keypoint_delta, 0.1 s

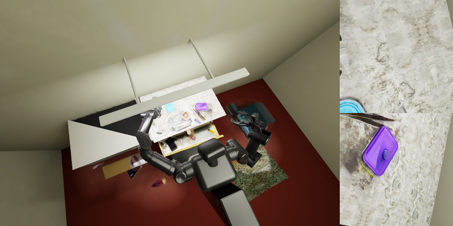R 611 1007 297, -53 60 60, 74 -1 67, 103. L -125 1138 424, 1 88 48, 100 -3 4, 31. Camera 1223, 0 95 30, 100 0 0

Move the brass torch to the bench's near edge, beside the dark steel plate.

L427516495466504504464503469
